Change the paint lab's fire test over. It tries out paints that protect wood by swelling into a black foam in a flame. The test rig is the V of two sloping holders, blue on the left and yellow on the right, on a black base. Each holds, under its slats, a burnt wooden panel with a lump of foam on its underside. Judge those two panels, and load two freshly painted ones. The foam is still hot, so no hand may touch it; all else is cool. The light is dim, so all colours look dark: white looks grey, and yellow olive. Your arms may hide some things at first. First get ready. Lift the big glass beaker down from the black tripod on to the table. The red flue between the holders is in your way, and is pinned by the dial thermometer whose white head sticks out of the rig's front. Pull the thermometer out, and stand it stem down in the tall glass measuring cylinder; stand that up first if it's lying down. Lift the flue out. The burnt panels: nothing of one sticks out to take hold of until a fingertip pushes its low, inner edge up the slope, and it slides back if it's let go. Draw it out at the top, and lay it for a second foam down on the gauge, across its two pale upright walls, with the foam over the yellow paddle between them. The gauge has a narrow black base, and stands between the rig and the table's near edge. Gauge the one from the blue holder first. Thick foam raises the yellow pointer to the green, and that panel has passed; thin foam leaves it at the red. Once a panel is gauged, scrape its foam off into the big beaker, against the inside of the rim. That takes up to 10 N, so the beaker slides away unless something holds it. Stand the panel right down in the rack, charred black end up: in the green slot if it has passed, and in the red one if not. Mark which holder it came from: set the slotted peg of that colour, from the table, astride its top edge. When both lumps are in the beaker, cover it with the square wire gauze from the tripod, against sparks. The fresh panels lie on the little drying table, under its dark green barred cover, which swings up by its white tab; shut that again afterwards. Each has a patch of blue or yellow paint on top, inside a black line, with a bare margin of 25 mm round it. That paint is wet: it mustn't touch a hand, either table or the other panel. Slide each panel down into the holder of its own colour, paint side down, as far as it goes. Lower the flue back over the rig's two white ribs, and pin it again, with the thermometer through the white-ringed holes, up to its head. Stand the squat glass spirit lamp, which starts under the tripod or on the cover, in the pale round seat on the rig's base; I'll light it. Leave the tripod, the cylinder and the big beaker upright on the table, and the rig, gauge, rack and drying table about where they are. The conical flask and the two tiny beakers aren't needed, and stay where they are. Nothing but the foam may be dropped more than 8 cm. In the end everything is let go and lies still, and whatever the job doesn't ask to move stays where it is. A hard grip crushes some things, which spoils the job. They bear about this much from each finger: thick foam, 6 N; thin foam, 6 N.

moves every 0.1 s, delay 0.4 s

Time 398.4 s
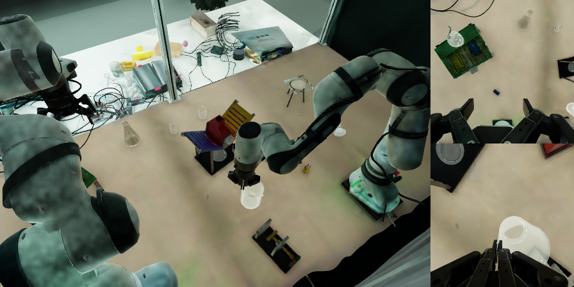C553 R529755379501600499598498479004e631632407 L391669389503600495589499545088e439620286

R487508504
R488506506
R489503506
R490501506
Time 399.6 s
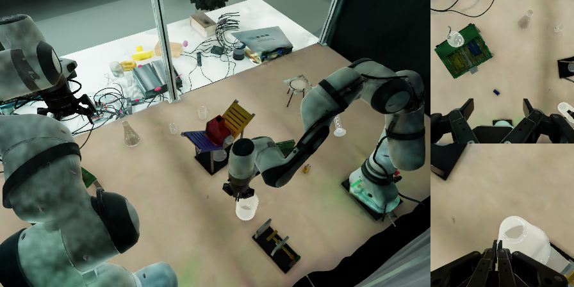C553 R524764372501600500597499475004e623639406 L391669389503600495589499545088e439620286

R492505507
R492505507
R492505507
R492505507
R492505507
R492505507
R492505507
R492505507
R496502504
R500500500
R500500500500500501532
R500500501500500501532
R500500502500501501531
R499498504501501501522
R499495505501501501513
R499495506
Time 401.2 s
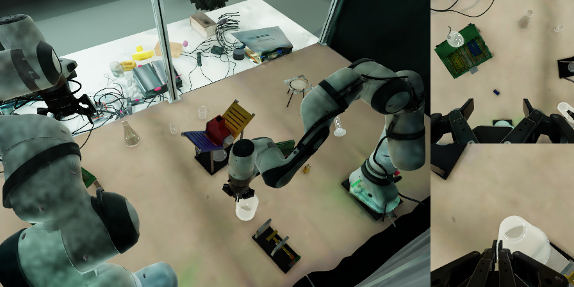C553 R524765371501600500597499475009e623639406 L391669389503600495589499545088e439620286

R499495506
R499495505
R500495505
R501495503
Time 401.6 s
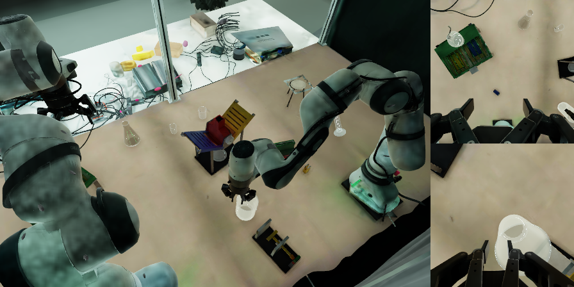C553 R524766370501600499597499475036e622639406 L391669389503600495589499545088e439620286

R501497503
R502499502
R503501502
R505480502500499499500
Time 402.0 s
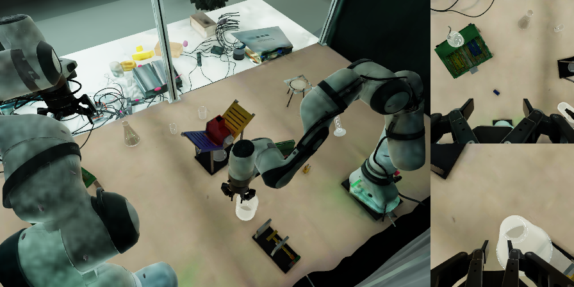C553 R523765371500600500597500475036e622639406 L391669389503600495589499545088e439620286

R505458502
R513453505498492497513
R522455506495485494513
R530467508493480491511
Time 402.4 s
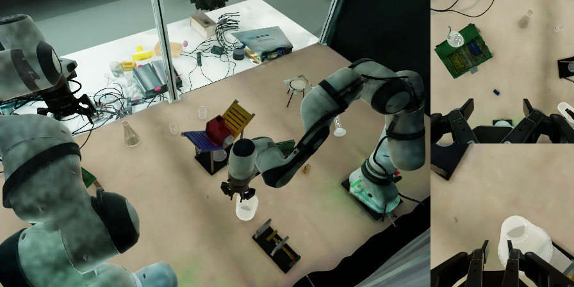C553 R523764372500600500597500475036e623638406 L391669389503600495589499545088e439620286

R535479510491476490500
R537487510490475489500
R537489509489474489500
R536487508489474489500
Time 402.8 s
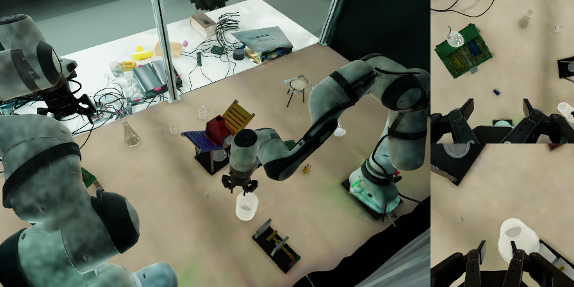C553 R525752375501600501598499482048e629634406 L391669389503600495589499545088e439620286

R535485507489473489500
R535484506489473490500
R535483506488473490500
R534483506488474490500
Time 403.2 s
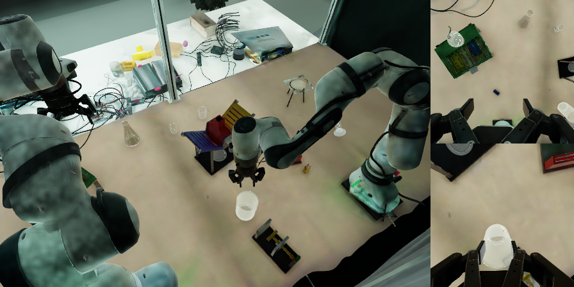C553 R535748381512599497599488505049e633631408 L391669389503600495589499545088e439620286

R534484507488474490500
R533486506488474490500
R533488506488474490500
R532491505487474490500
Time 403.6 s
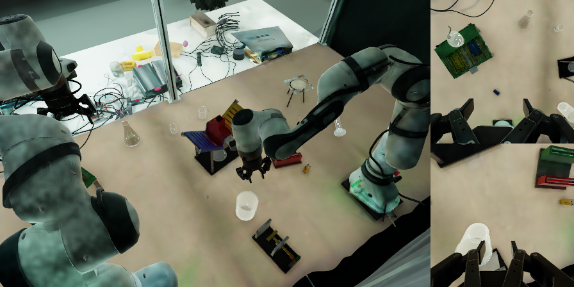C553 R544745386523597495593479531049e636630410 L391669389503600495589499545088e439620286

R532494506487474491500
R531498507487474491500
R532501509488473491500
R532505510489473491500
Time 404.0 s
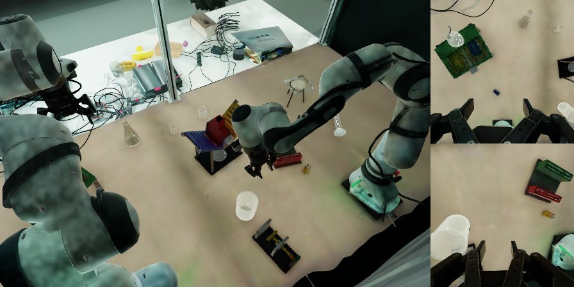C553 R554743391535594496579473554049e638629410 L391669389503600495589499545088e439620286

R531509512490472491500
R530513513490472491500
R530516513490472491500
R529521513489473490500
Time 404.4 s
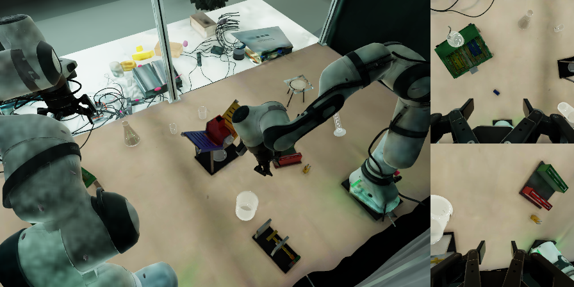C553 R564743395545589497561472574049e638629411 L391669389503600495589499545088e439620286

R528525513489473490500
R527529513489473490500
R527531512489473490500
R526532511488473490500
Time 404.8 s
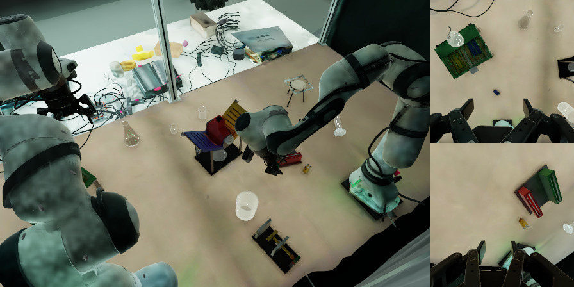C553 R574747400553585504537473589049e638629412 L391669389503600495589499545088e439620286

R524533511488473491500
R522534510488473491500
R522535510488473492500
R520534509488475492500
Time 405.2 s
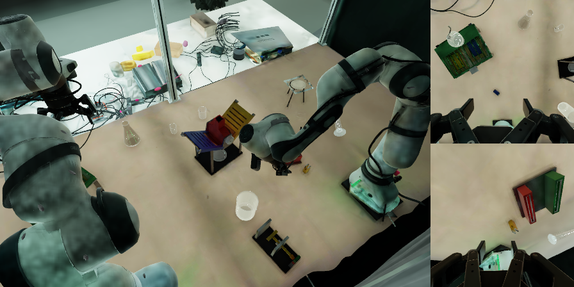C553 R584755406560579513511476597049e637630413 L391669389503600495589499545088e439620286

R517531507489477493500
R513527504489481494500
R505519500491487497500
R502516499492489498500
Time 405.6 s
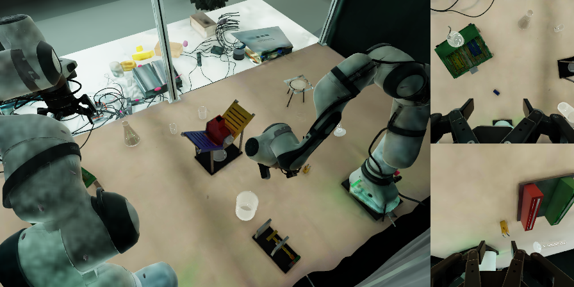C553 R594764412563574523484484597049e634632415 L391669389503600495589499545088e439620286

R500514499492490498500
R500514499493490498500
R500514498493491498500
R499514497493492498500
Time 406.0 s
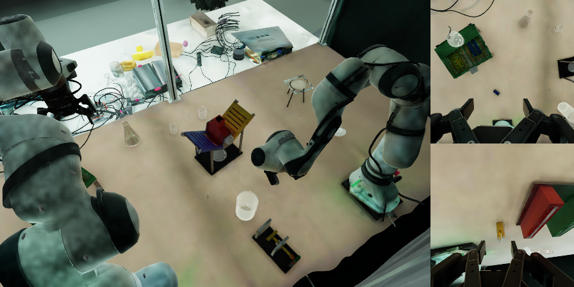C553 R600770415564571530467491594049e632633416 L391669389503600495589499545088e439620286

R499514497493493499500
R498514497493493499500
R498513497494493499500
R496511496494495499500
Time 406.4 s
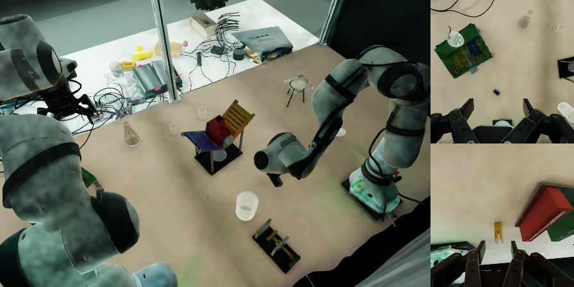C553 R602772416563570533459494591049e632634417 L391669389503600495589499545088e439620286

R495509494494497500500
R493508493495498500500
R492507494495498500500
R492507494495498500500
